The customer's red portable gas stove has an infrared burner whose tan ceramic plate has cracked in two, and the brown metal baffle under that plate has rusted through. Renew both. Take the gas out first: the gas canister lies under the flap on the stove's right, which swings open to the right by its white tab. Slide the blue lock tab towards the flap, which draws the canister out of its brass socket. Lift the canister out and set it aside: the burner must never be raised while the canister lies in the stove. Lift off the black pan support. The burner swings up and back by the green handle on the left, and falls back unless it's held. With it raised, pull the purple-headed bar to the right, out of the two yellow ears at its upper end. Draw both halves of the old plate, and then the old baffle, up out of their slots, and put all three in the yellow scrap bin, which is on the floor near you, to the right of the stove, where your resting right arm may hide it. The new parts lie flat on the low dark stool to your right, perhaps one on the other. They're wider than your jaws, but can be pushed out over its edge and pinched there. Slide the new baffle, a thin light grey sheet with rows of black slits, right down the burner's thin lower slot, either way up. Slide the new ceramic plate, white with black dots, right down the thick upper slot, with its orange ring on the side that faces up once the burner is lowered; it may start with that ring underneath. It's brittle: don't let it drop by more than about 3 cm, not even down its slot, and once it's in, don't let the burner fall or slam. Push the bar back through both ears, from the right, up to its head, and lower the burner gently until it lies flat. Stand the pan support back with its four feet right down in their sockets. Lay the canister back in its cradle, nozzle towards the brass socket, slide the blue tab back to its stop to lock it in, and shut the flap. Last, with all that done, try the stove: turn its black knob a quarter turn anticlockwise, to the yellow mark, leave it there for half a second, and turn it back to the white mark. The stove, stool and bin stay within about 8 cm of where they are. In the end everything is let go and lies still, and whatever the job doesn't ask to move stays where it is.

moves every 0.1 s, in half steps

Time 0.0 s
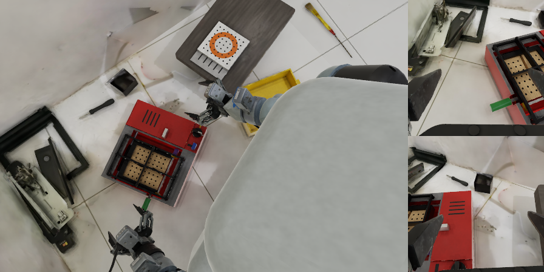C578 R482740335423555533540501592102e621668282 L433745247440559554565497576102e538667146

R495506496503492498460
R490512493508482497460
R482524486515466494460
R476532481520454490461
R471540477525444487473
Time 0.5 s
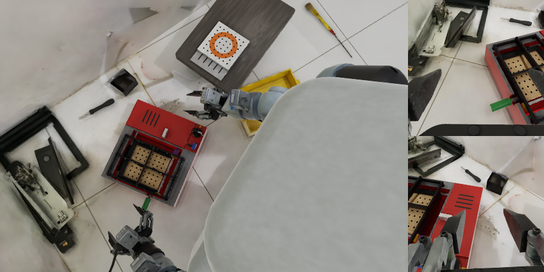C578 R478745331419556518514488598044e621669297 L433745247440559554565497576102e538667146

R465544476527440486485
R465546476524438482500
R465544476520436480500
R466542480517438475500
R465542483516440471500
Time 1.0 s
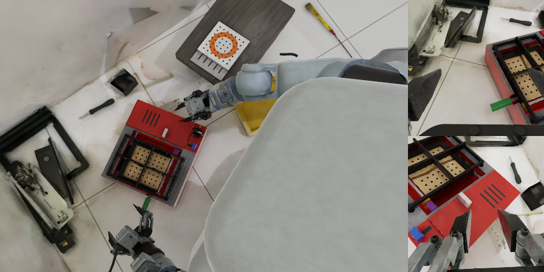C578 R471756324430570485456475586035e608673328 L433745247440559554565497576102e538667146

R463538483514440468500
R463536483510442466500
R463534487508446464500
R465532489508450464500
R467526489506458471500
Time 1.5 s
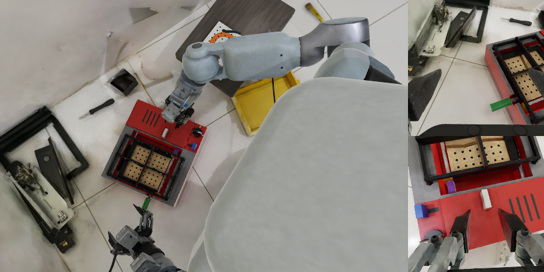C578 R466765318466588466417489555035e580680347 L433745247440559554565497576102e538667146

R471522494505466476500
R482518499504476482500
R486510498502484489500
R493506500502492496500
R496504501
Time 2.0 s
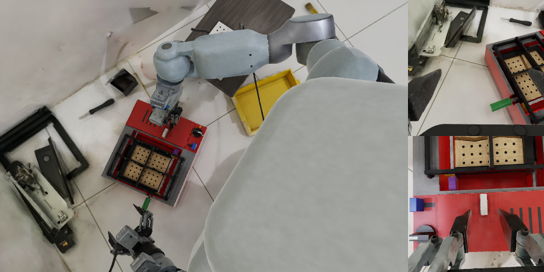C578 R462769317485592463408500538035e561682350 L433745247440559554565497576102e538667146

hold
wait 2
R496512495
R496524491
R497534485499502498500
R498538484
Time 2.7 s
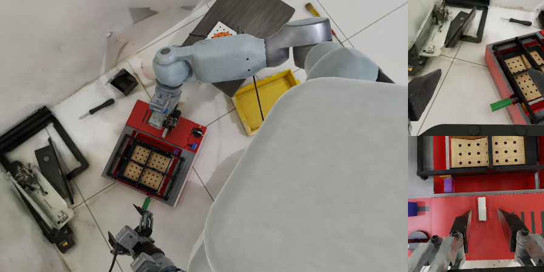C578 R460773315484592464408500539035e560684349 L433745247440559554565497576102e538667146

R499536486
R499530488e488504497
R501518494500500497471e491500501
R500506497500500497471
R500500500500500500480
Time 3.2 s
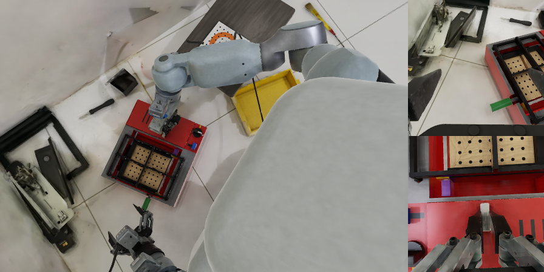C578 R460778313486592463408501539010e558685348 L433745247440559554565497576102e538667146

hold
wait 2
R505490514502500499491
R510478527
R520468547505500496491
R525466561508500497491
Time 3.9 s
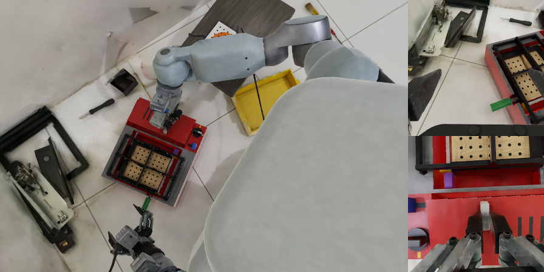C578 R461775317486592464408501538010e559683350 L433745247440559554565497576102e538667146

R528472569508502497491
R530480575508502497491
R531492576508502497491
R532500578508502497491e517466530
R532512578508502494491e512468526
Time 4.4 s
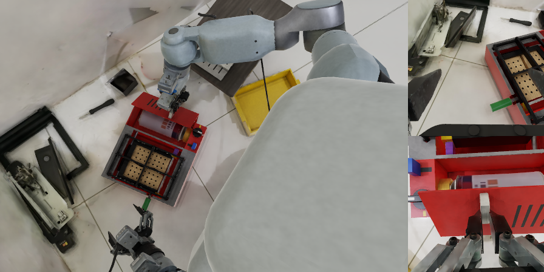C578 R468770332487594468408500538010e565676356 L433745247440559554565497576102e538667146

R535522581510500493491
R531532576509502496491
R533540575509502496491
R500500500500500500491
R500500500500500500491
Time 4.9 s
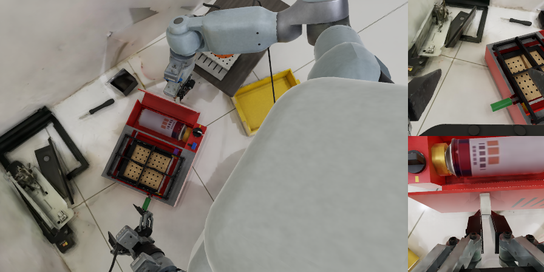C578 R472774343489595472408500539010e566673359 L433745247440559554565497576102e538667146

R494490482497496502491
R498498494
R498498494
R498498494
R500500500498498501506
R502504506
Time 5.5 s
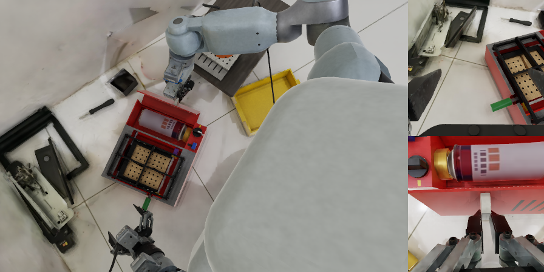C578 R472773342488595470407500536010e566673358 L433745247440559554565497576102e538667146

R505508511
R507510517
R508514521
R508516521
R510514520
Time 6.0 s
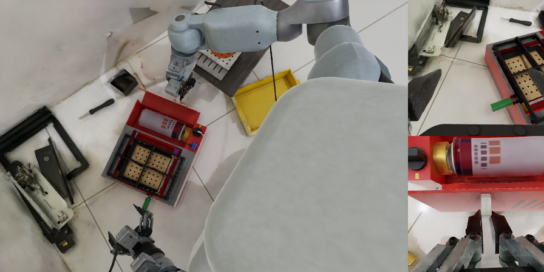C578 R472775344488594469407500536010e566673359 L433745247440559554565497576102e538667146

R509514519
R509516519
R509518519e495494506
R506512515502502499519e495494506
R503506508502500499519
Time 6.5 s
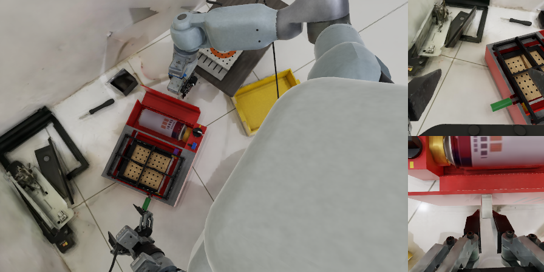C578 R474778347488595470407500537019e566672359 L433745247440559554565497576102e538667146

R501500504502500499514
hold
hold
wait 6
R501480502
R501460502
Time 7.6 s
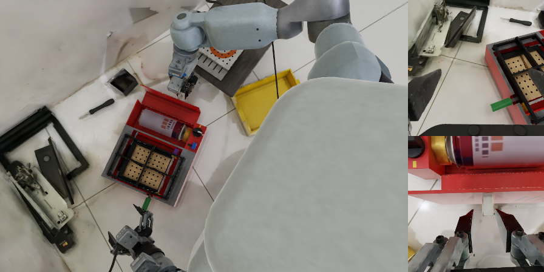C578 R474775347489595470407500536028e567671360 L433745247440559554565497576102e538667146

R504434482494500502507
R508418460488500507507
R521448413480500510505
R530484379474502512500
R542510360475500511500
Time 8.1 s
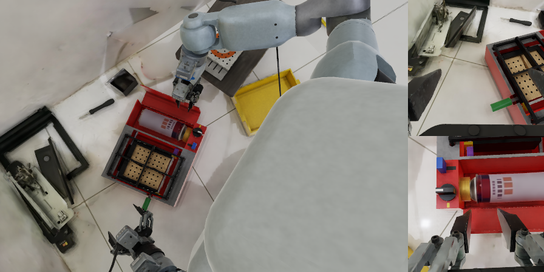C578 R477764332482589458407499538034e576668360 L433745247440559554565497576102e538667146

R544518371480500510500
R540520389486500508500
R536520407491500504500
R526514434
R519510451496500501500
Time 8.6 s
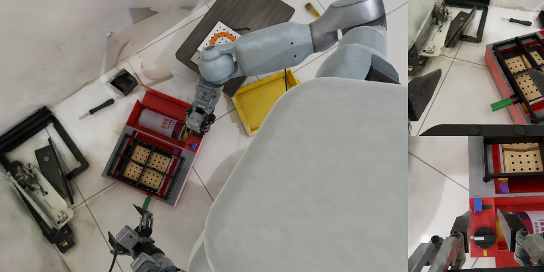C578 R485768308477583450408498538034e585669355 L433745247440559554565497576102e538667146

R508506477
R506504491
hold
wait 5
R498510497
R496522495
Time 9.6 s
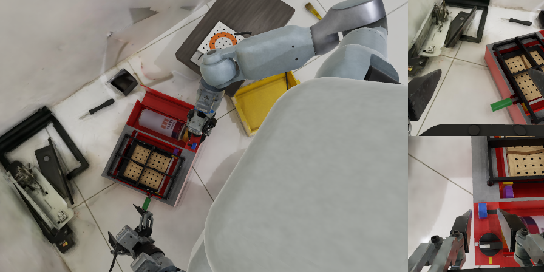C578 R486769305477583449408498538034e585670354 L433745247440559554565497576102e538667146

R499530491
R499534491
R499530491
R498526494
R499516498501500502474
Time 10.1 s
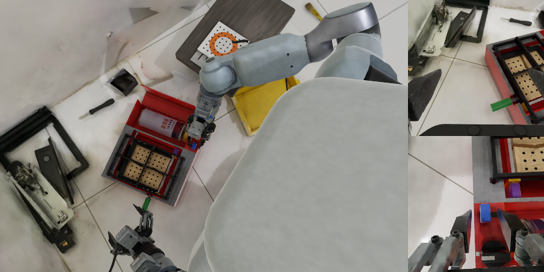C578 R485776303477583449408498538034e583674352 L433745247440559554565497576102e538667146

R499506498501500502474
R502502499500500500481
hold
hold
hold
R494500502500500500504
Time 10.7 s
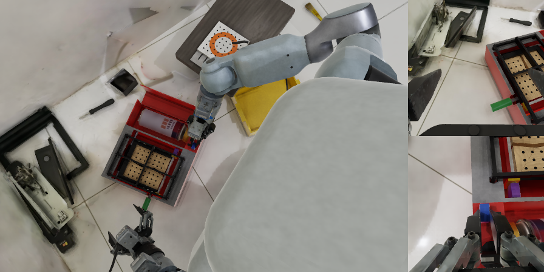C578 R485777303476583449408497538012e583674351 L433745247440559554565497576102e538667146

R486500505
R479500508
R475500511
R475500511
R477500509
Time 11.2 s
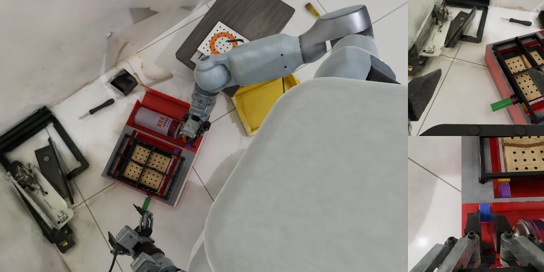C578 R481777304476583449408497538012e580676351 L433745247440559554565497576102e538667146

R486500505
R492500503
R496500501500500500523
R496500501500500500523
R497500502500500500518
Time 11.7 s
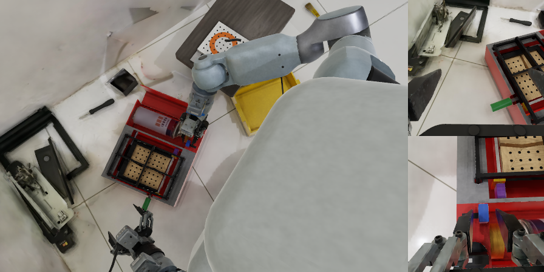C578 R480777305476583449408497538030e579676351 L433745247440559554565497576102e538667146

R498500501500500500505
hold
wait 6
R501478502505500506500
R500456503508500511500
R491446511503516520540
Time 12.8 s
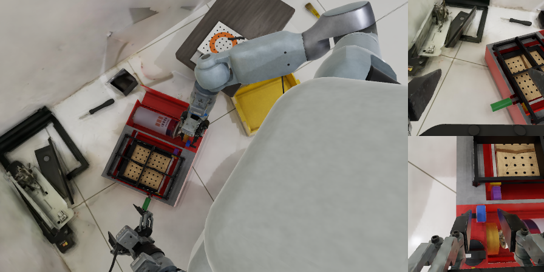C578 R478772306470582452409490540040e583674352 L433745247440559554565497576102e538667146

R476448515494532529540
R473470524484548532535
R464486526475558533516
R466500532474562532506
R466504532472564530500
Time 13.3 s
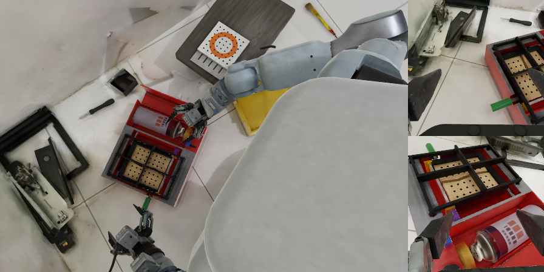C578 R467764312427558464443478579080e598672343 L433745247440559554565497576102e538667146

R468512534473566520500
R467522536471570511500
R464530536474570494500
R466540535473568480500
R465532533475560476500
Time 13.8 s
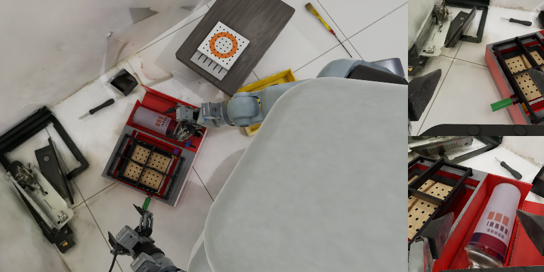C578 R458771321417556501500499600080e599684321 L433745247440559554565497576102e538667146

R467530529478556477500e465556404
R471522528481546481500e459548416
R473516524484538485500
R483512525491526487500
R486508515494518492500
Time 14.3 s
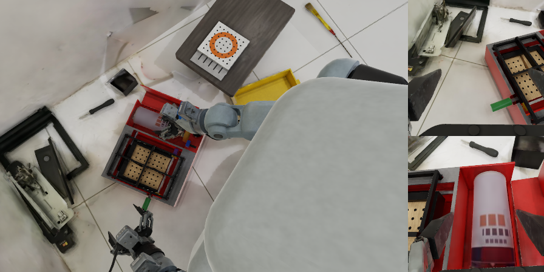C578 R452777326430569518534510594080e591694304 L433745247440559554565497576102e538667146

R497506510496510495500
R499502506
R502502506
R502500506
R504502505
R504502505
R502502503
R502502503
R502502503
R502502503
R502502503
R502500503
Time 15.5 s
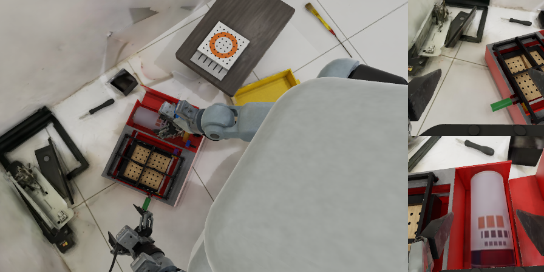C578 R451777327431570519537511592080e589695303 L433745247440559554565497576102e538667146

hold
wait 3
R503522500496500491500
R506542501491500484500
R499548506491500487500
R499548506493500490500e472508530
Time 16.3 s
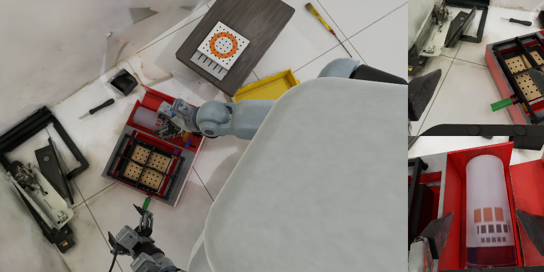C578 R452785327438577515538513592080e585697304 L433745247440559554565497576102e538667146

R500546503498500494500e479504533
R498540501
R500524497500498500471
R502510499500498500471
R499500498500500500479
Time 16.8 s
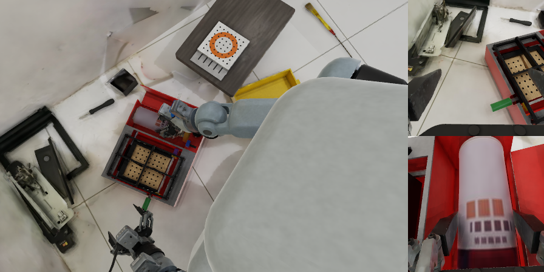C578 R453791327439578515538512592065e582697308 L433745247440559554565497576102e538667146

R499500498500500500486e499498513
R499500498500500500486e499498513
R499500498500498500486
hold
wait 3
R499482498
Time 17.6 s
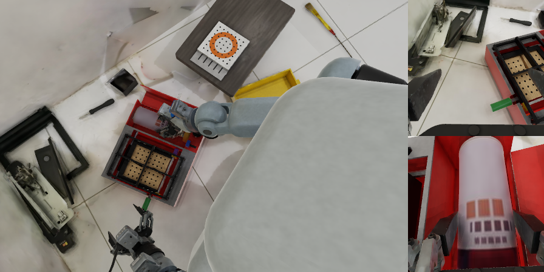C578 R453791327439578514538512592065e583697310 L433745247440559554565497576102e538667145

R499462498
R496442501501500504490
R494432505503502508490 Le485496486
R496412505511502519490e542478516 Le481496484
R494392502518500529490e557468517
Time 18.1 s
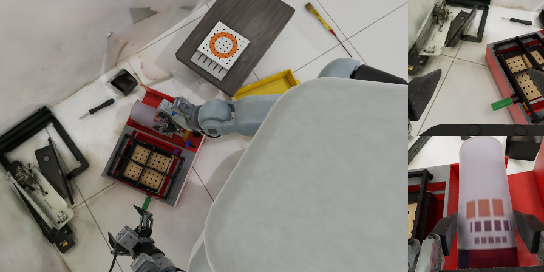C578 R452775328433572519537510592065e590693312 L433745246440559554565497576102e536666144

R511376485523490538490
R524366468524482542490
R568416438520462527490
R595462410516444515490
R616500401514436505490
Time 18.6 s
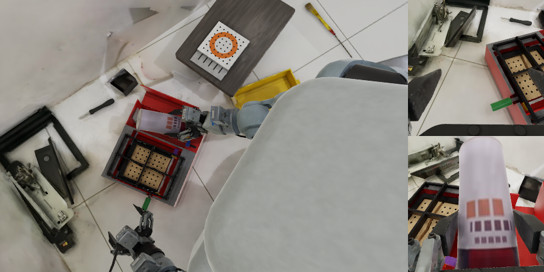C578 R466754315414550504505500600065e609675324 L433745247440559554565497576102e536666143

R615506403513436501490 Le489498491
R614510405513436501490e528420562 Le489498491
R612508406511436502490e515432551
R608528414510440493490
R601546421509444486490
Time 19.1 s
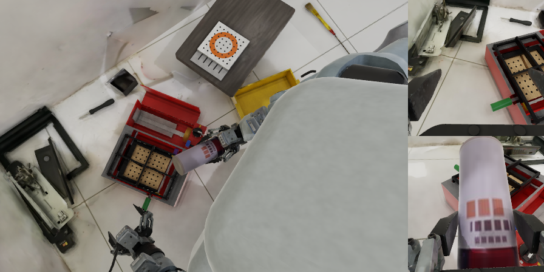C578 R491758293422553466455491589065e614657339 L433745247440559554565497576102e535666142

R574574438507454472490 L501506509497510500460
R552596459506466461490 L503510518494520499460
R523596478503478460490 L507520530492534499460
R511592482503484463490 L511526542490546500466
R501572492503488473490 L507532544487552499478
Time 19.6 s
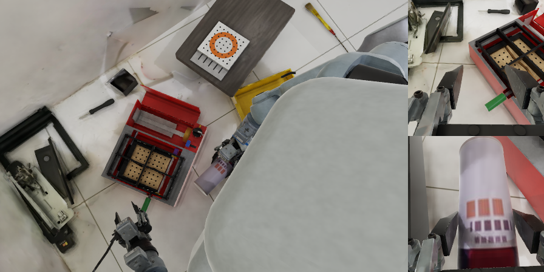C578 R506783282459575449430509571065e605668340 L436749254458563565584500555049e519669137

R498552494503492483490 L506532545487552499488
R496538498501496492490 L506530545487552499500
R496532495 L507532547487552499500
R496528498 L505532548486552501500
R497524500 L505532548486552501500
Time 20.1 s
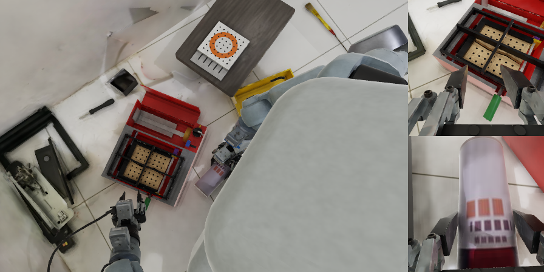C578 R506792282465578449429513569065e600674338 L440757266491571570599502510041e488674138

R497514500500500500526 L505530548487554499500
R498504497500500500526 L504532546487554499500
R498500497500500503522 L500528540488546501500
R499500498500500500506 L500526537490540500500
L501518529494530499500
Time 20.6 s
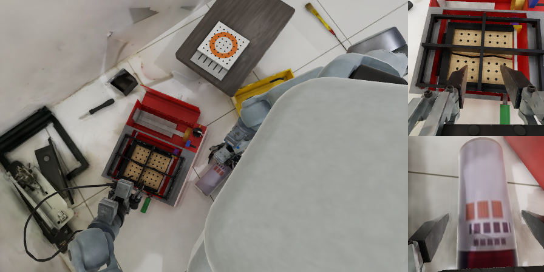C578 R506793282465578449429513569090e600675337 L442763275519577560595501469041e466679151

L498512521494520499500
R498498497 L500510507497508500500
L499504506
L502504499
hold
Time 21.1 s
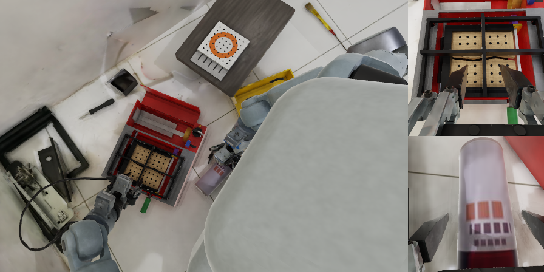C578 R506793282465578449429513569090e600675337 L442765277523578558593500463041e462681155

L504502499
L503502500
L503500500
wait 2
R501480502 L506520508
R502460503 L511540515
R503436508 L513552518
R503420508 L509554519
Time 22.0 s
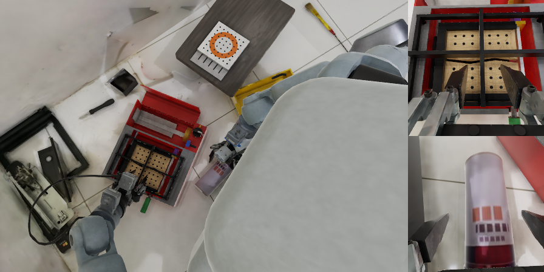C578 R507784282465578449429514569090e602671340 L444772280523578558593500463041e463684158

R501432504 L507544520
R500450503 L507534520
R500476503 L501516512497500500460
R500492503 L499506506497500500460
L496500501500500500470
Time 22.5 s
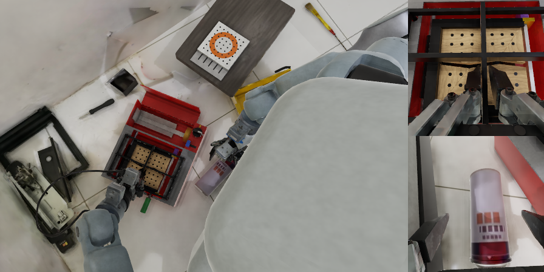C578 R507776282465578448428513569090e604665343 L445777283523578557593499463012e463687163

L500500500500500500489
L500502500500500500495
L500502500500500500495
L500486500500500500495
L500472500
L501446494500498500495
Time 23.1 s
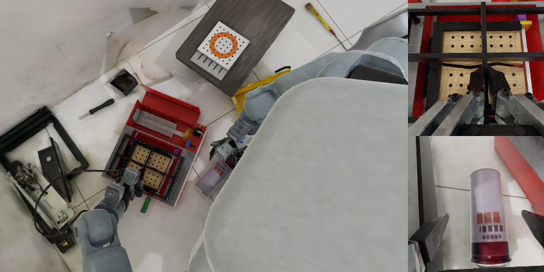C578 R507776282465578448429513569090e605665343 L445774283523579557593499464006e464685160

L503432488500496500495
L514450438503478500495
L525478392503462500495
L540506352496456498495
L541502356499456498495
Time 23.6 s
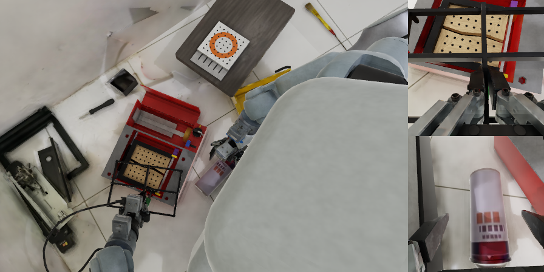C578 R507776283465578448429513569090e605665343 L448767261506578562600500490006e478672140

L538500356500454500495
L539504353499454498495
L539504353499456498495
L535504351499454498495
L537510351498454497495
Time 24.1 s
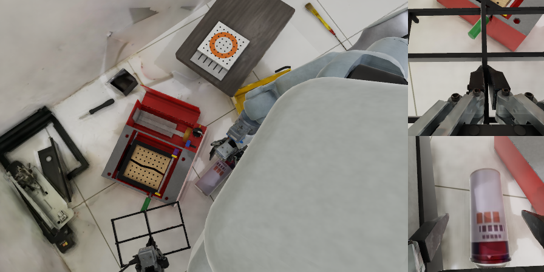C578 R507776283465578448429513569090e605665343 L455768226481578560595500531006e502650123

L536516352498454497495
L525558388497466500495
L519598424497478500495
L506602468499490498495
L508592487
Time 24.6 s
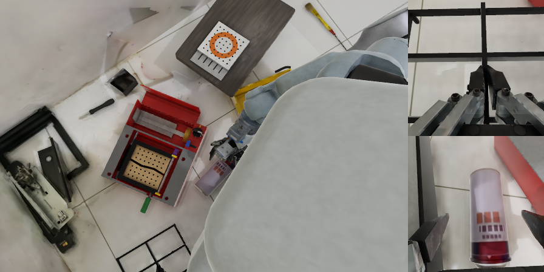C578 R507776283465578448429513569090e605665343 L458784206468578553586500551006e516650125

L509564499
L509546499
L500532500
L497526502
L498516504501500502534
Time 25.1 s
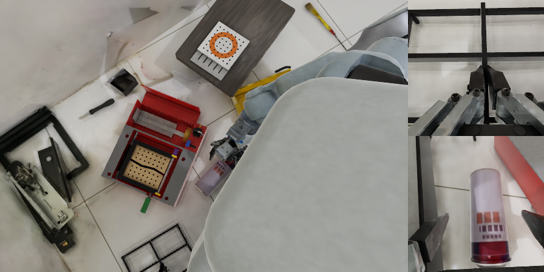C578 R507776283465578448429513569090e605665343 L460794206469579553586499551009e516658129

L498506504501500502535
L500502503500500500529
L500502500500500500511
hold
hold
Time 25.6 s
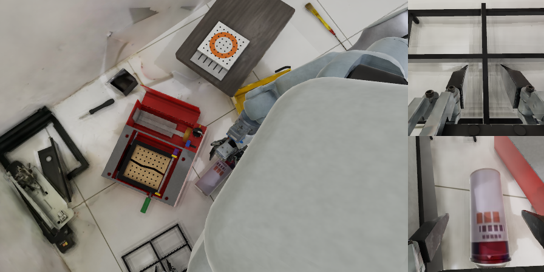C578 R507776283465578448429513569090e605665343 L459795206469579553586499551040e516658129

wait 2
L502478499
L504458495
L504420495498504504500
L506392498497510510500
L496420538497526530500
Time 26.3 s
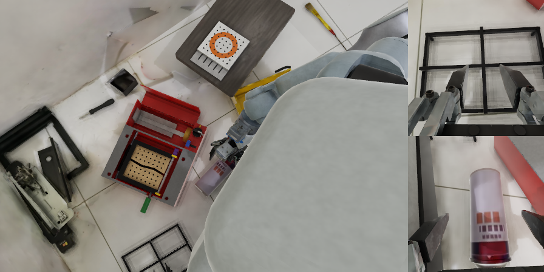C578 R507776283465578448429513569090e605665343 L459779206466577554589507546040e515648124

L488464571493540545500
L482494590494544549500
L477502591497544550500
L477508587495544551500
L477510584492544550500
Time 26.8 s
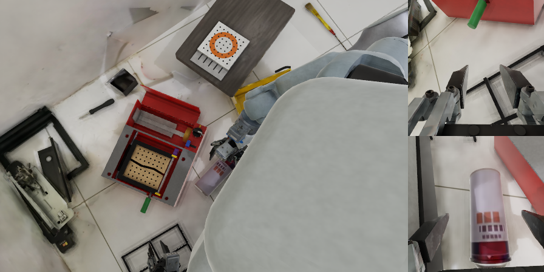C578 R507776283465578448429513569090e605665343 L455777227458563565586550507040e512658128

L479510583494542546500
L477510577494540546500
L480510564496534538500
L483508552495526531500
L486506535497518522500
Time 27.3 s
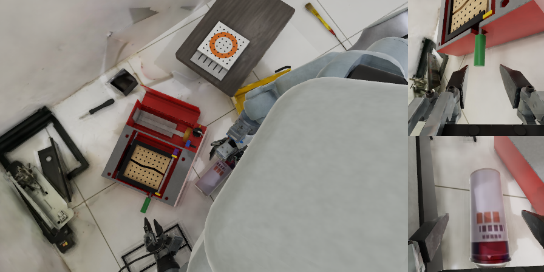C578 R507776283465578448429513569090e605665343 L450779244460552575562576481040e505669134

L493504525498512514500
L495504511498506507500
L497500502
hold
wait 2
L493506508
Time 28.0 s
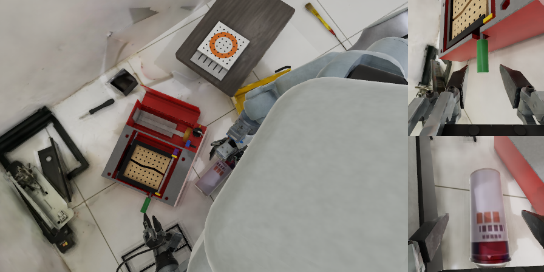C578 R507776283465578448429513569090e605665343 L450779246461551577558578478040e503671135

L490512517
L486516528
L484520529
L482520530
L484520529
